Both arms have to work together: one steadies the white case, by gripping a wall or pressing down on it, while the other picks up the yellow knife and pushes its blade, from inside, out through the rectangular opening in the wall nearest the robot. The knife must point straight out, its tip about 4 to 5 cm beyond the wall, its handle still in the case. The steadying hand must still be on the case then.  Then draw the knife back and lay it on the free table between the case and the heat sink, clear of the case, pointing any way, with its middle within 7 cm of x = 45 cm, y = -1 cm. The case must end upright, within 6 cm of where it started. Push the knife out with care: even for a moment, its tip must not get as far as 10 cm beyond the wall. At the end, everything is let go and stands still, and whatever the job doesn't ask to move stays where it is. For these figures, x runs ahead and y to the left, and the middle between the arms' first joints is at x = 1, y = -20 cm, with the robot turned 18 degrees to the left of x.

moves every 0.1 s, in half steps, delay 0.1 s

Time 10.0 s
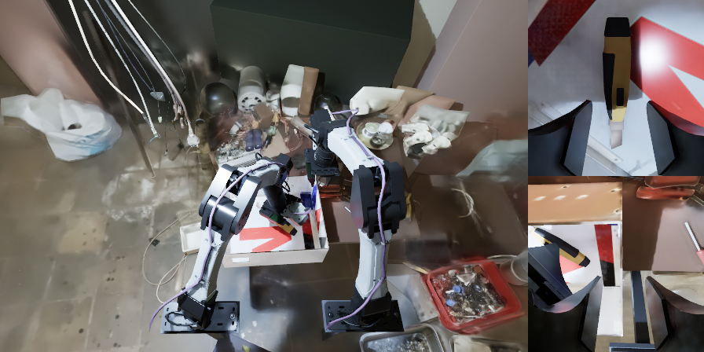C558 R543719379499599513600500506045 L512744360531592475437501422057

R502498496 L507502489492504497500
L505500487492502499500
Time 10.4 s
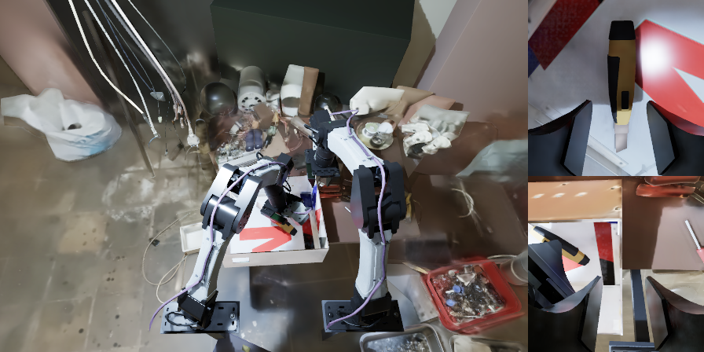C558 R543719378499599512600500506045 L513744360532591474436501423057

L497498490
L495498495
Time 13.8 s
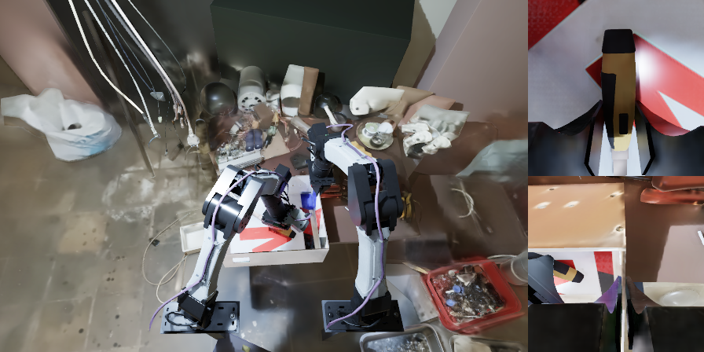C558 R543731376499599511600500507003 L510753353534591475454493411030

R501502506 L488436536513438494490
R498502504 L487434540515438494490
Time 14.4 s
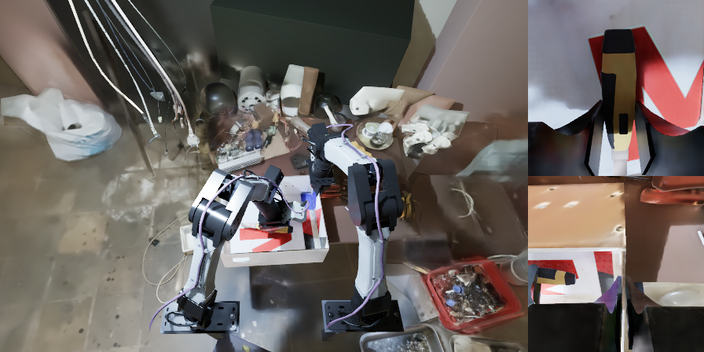C558 R543731376499599511600500507003 L506749352540591490495491401030

R498502504 L477444545520438498490
R498502504 L476446547520436498490
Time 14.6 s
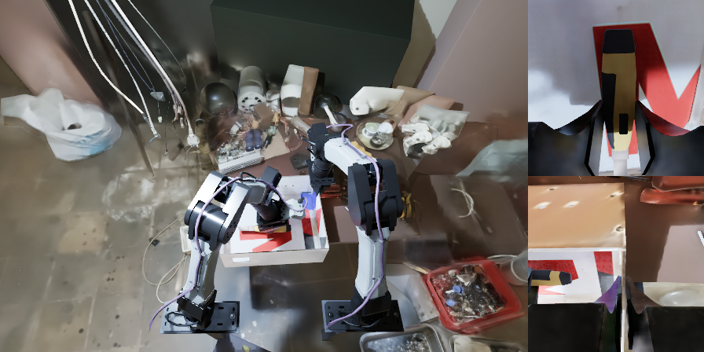C558 R543731376499599511600500507003 L504748351540592495509490401030

R498502504 L474446548520436500490
R501502506 L474446550520436500490
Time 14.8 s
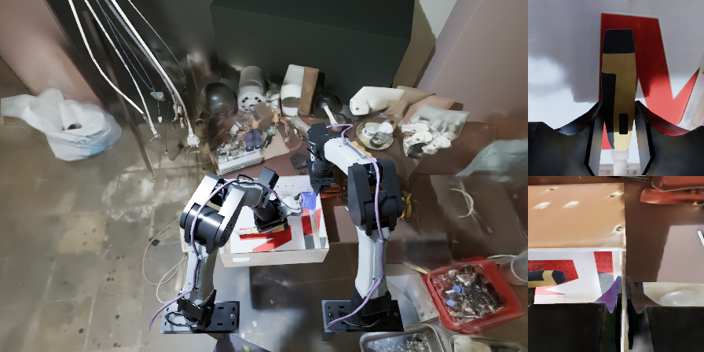C558 R543731376499599511600500507003 L502747351539592500524490403030

R501502506 L472448548522436499490
R501502506 L470448548522436499490
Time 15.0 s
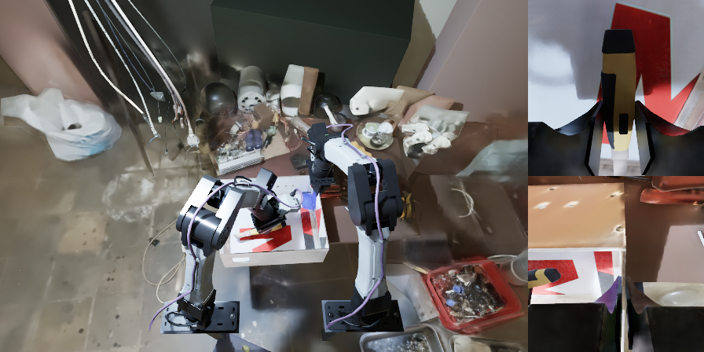C558 R543731376499599511600500507003 L500747351537593506537491408030

R498502504 L467450546522436499490
R498502504 L468448548522436499490
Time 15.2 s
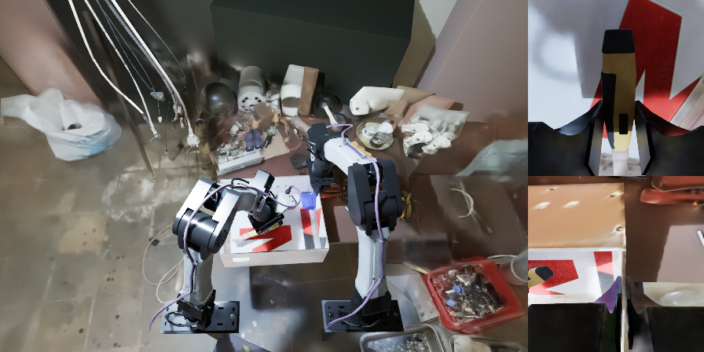C558 R543731376499599511600500507003 L498746351534593511550492414030

R498502504 L468450548524436499490
R500502504 L465450547524436499490
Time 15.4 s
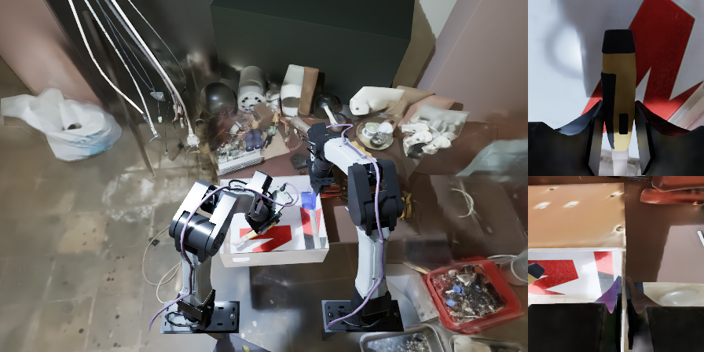C558 R543731376499599511600500507003 L496746351531594515561493421030

R500502504 L463452547524436499490
R500502504 L461452547524436499490
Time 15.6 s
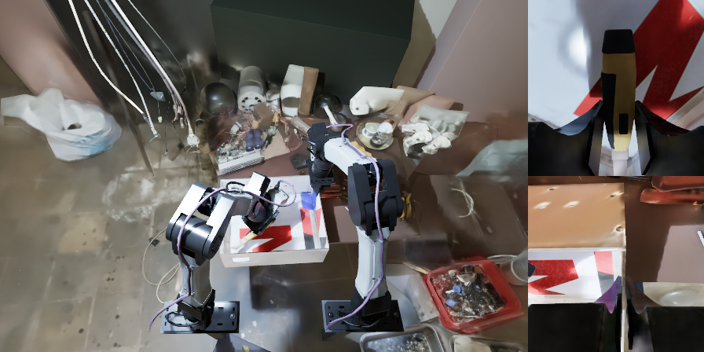C558 R543731376499599511600500507003 L494746350527594520572494431030

R500502504 L461452547524434499490
R500502504 L461452545524434501490
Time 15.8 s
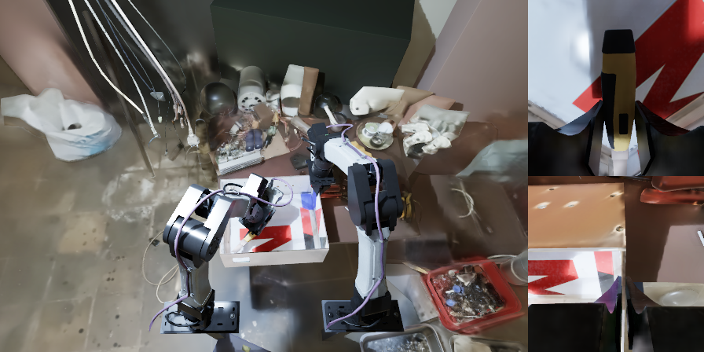C558 R543731376499599511600500507003 L491745350523594523581494442030

R498502504 L461452543524434501490
R498502504 L459454541524434501490
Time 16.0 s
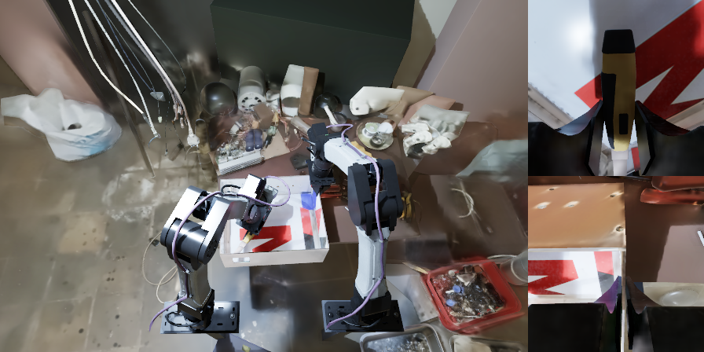C558 R543731376499599511600500507003 L489745350518595526588496454030

R500502504 L456456540524436501490
R501502506 L458456539524440501490
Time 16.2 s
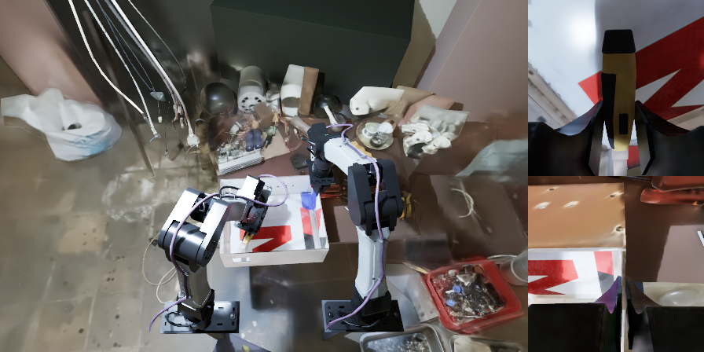C558 R543731376499599511600500507003 L486745349513595529594497467030

R500502504 L465456541524450501490
R498502504 L469456542525458503490
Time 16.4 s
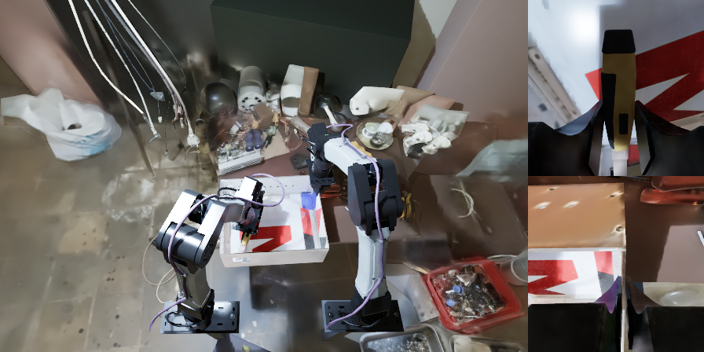C558 R543731376499599511600500507003 L484745349509595530598498478030

R498502504 L471456540525460503490
R500502504 L468458536525462503490
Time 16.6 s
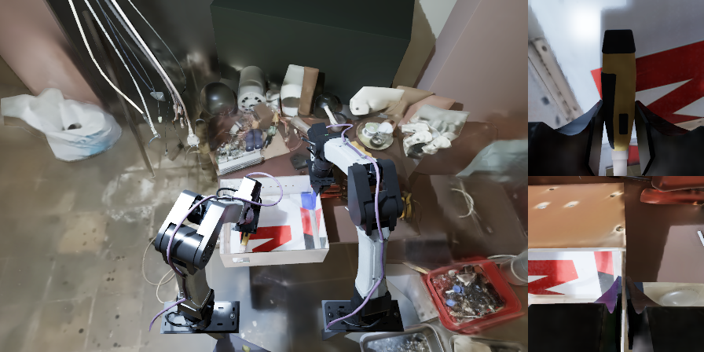C558 R543731376499599511600500507003 L483745349506595531599499486030

R500502504 L470458534523466503490
R500502504 L470458536523470503490
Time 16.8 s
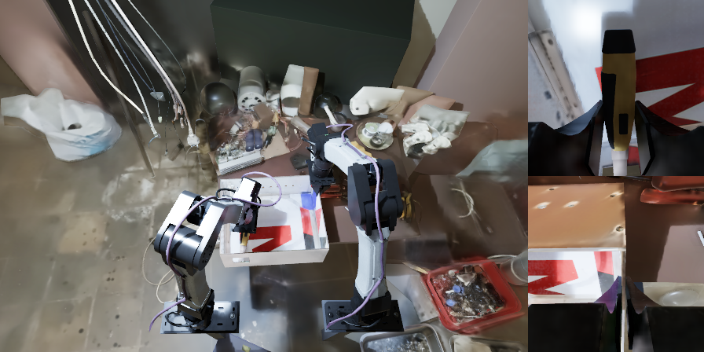C558 R543731376499599511600500507003 L482745349503595532600499493030

R498502504 L472458538523472503490
R498502504 L476458535521478504490
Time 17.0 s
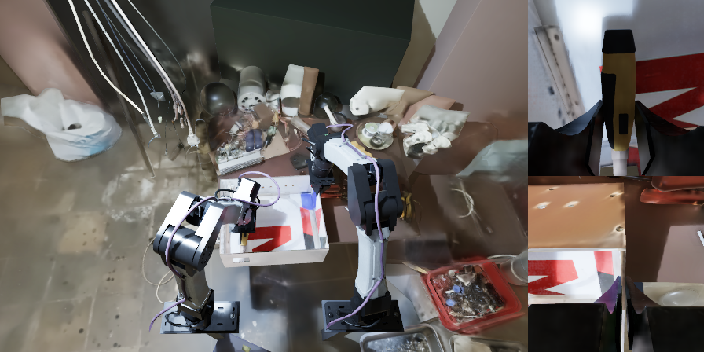C558 R543731376499599511600500507003 L481744349501594533600499498030

R500502504 L480458533521484504490
R500502504 L482460532521488504490
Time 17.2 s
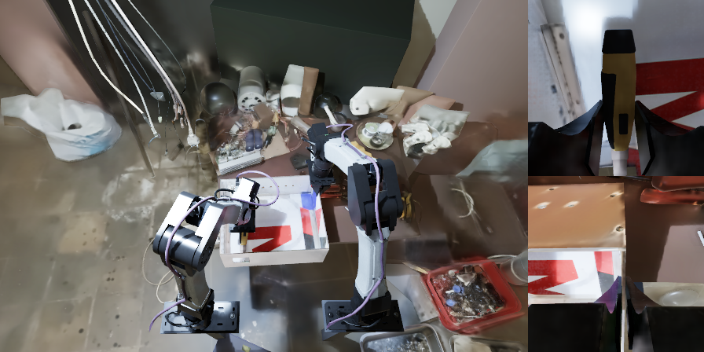C558 R543731376499599511600500507003 L481744349500594533600499501030

R500502504 L482460532519490504490
R498502504 L482460532519492504490
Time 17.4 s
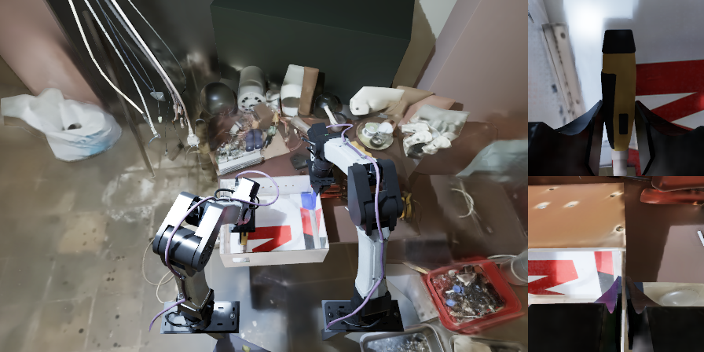C558 R543731376499599511600500507003 L481744349500594534600500502030

R500502504 L485464530516494502490
R500502504 L490474521512496503490
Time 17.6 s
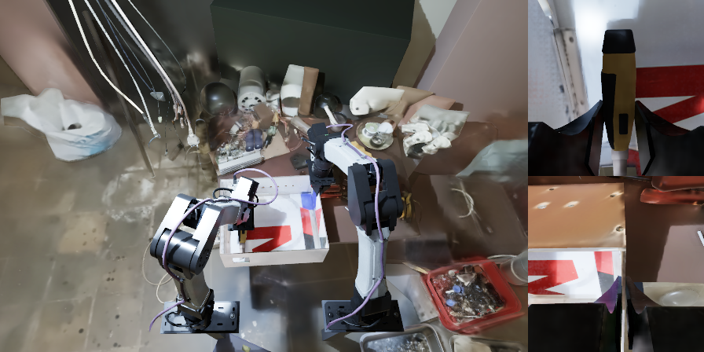C558 R543731376499599511600500507003 L479741352498592538600500504030

R500502504 L497488510506498501490
R498502504 L501496506
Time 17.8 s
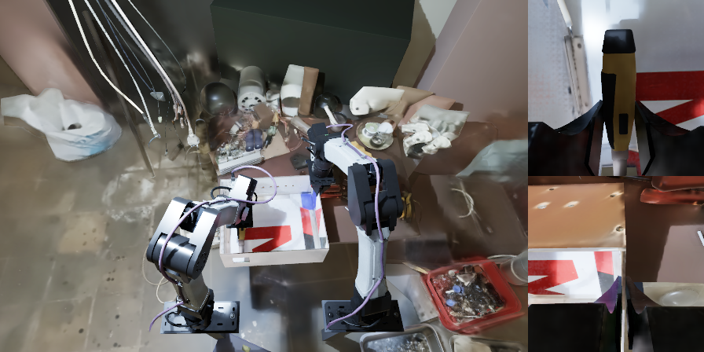C558 R543731376499599511600500507003 L478740353497591540600501505030

R498502504 L502498504
R500502504 L502498504
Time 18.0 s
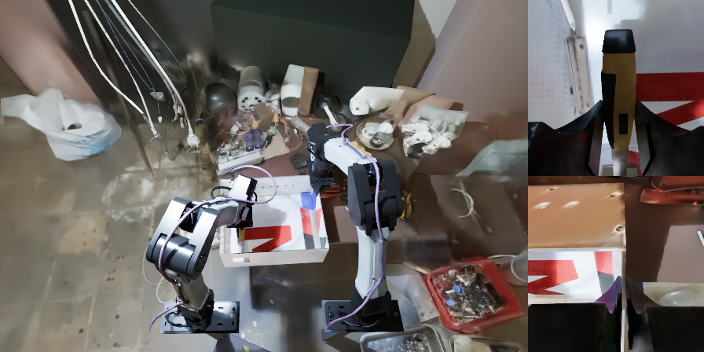C558 R543731376499599511600500507003 L478739353497591540600501505030

R500502504 L502500504
R500502504 L502500504
R498502504 L502500504
R498502504 L502500504
R498502504 L502500504
R500502504 L502498504
R500502504 L502498504
R500502504 L502500504
R498502504 L503498496
R498502504 L503498490504500500490
R498502504 L503500471
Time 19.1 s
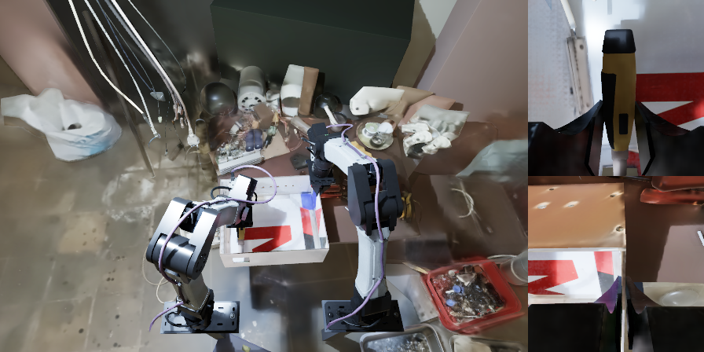C558 R543731376499599511600500507003 L478739353497591541600501505030

R501502506 L505500455
R500502504 L504500447
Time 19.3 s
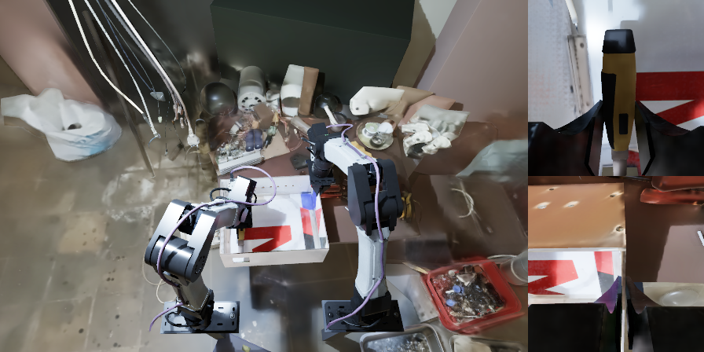C558 R543731376499599511600500507003 L478739350497591542600500506030

R500502504 L504500453
R498502504 L501502460
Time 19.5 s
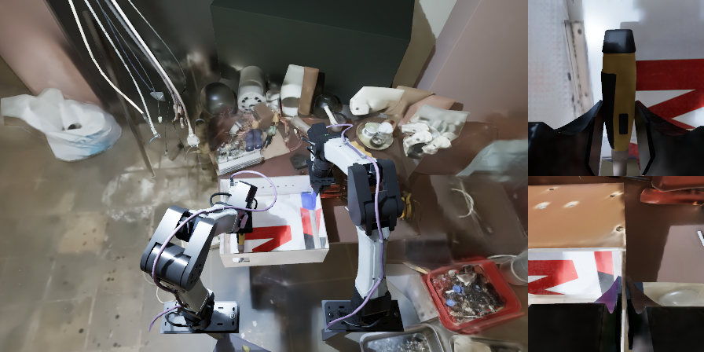C558 R543731376499599511600500507003 L479739347498591542600500505030

R498502504 L499504472
R498502504 L499506474
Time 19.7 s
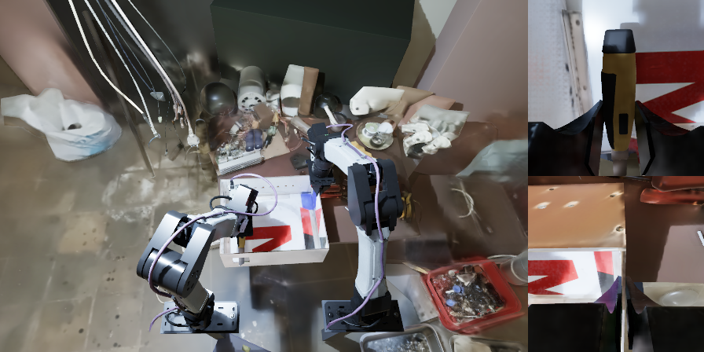C558 R543731376499599511600500507003 L479739345498591542600500505030

R500502504 L497504474
R500502504 L499504472
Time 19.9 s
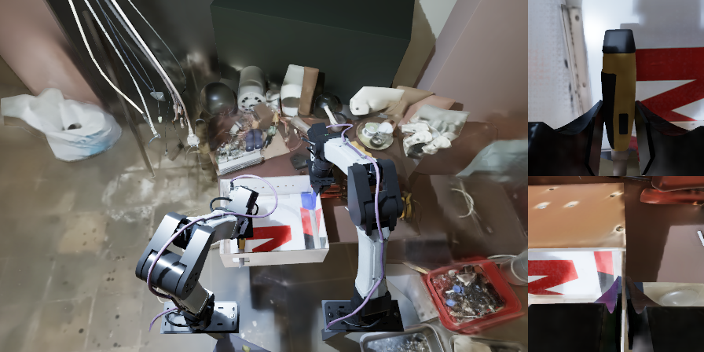C558 R543731376499599511600500507003 L479739344498591542600500506030

R500502504 L499502472
R498502504 L497504476
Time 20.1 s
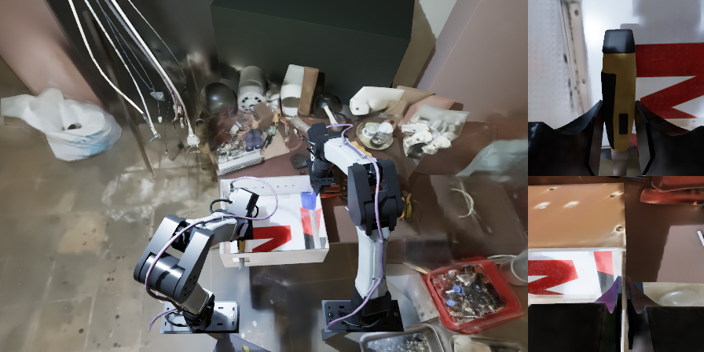C558 R543731376499599511600500507003 L480739343498590543600499506030

R498502504 L495506476
R498502504 L495506474
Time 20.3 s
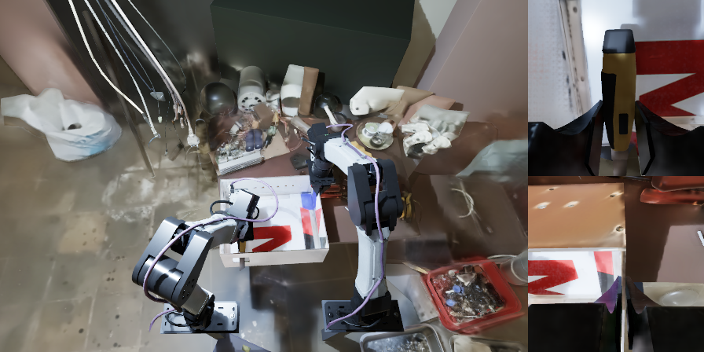C558 R543731376499599511600500507003 L480738342498590543600499506030

R500502504 L495506476
R501502506 L496506480
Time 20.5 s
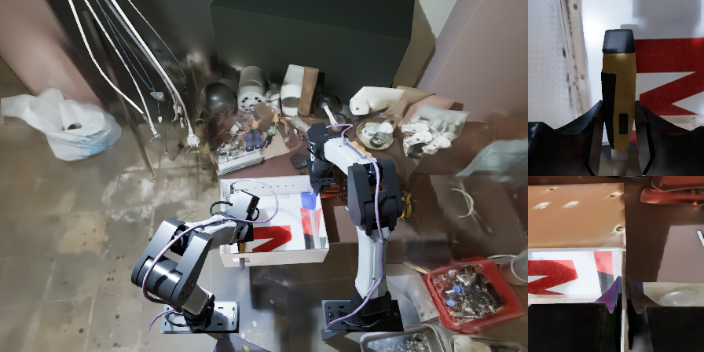C558 R543731376499599511600500507003 L480738341498590543600499506030

R500502504 L494506485
R498502504 L494506485
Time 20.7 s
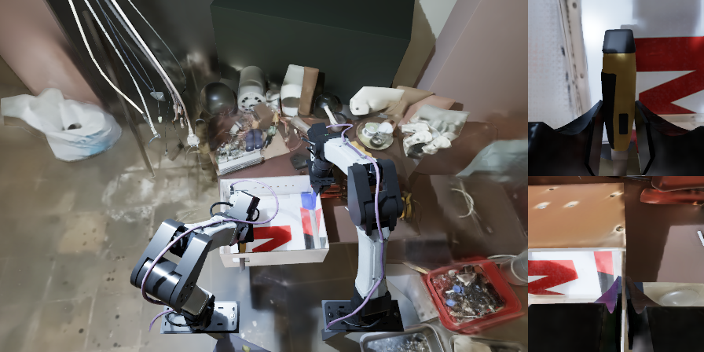C558 R543731376499599511600500507003 L480738341498590543600499506030

R498502504 L494506485
R498502504 L494506485
R500502504 L494506485
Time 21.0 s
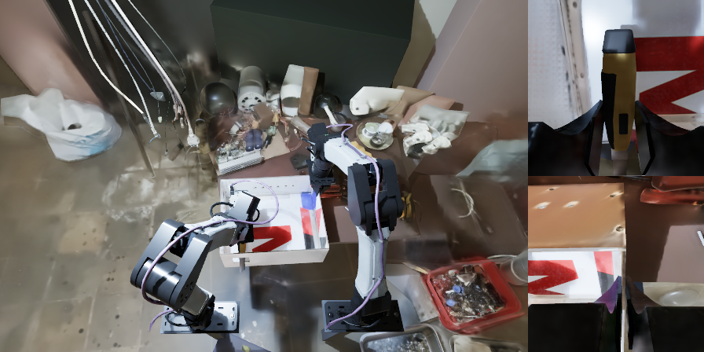C558 R543731376499599511600500507003 L480739340498590543600500506030

R500502504 L495504489
R500502504 L495502493
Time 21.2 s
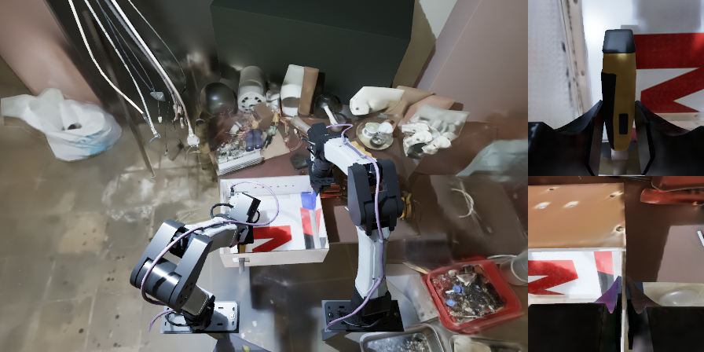C558 R543731376499599511600500507003 L479739340497590543600500506030

R498502504 L497502494
R498502504 L497502494
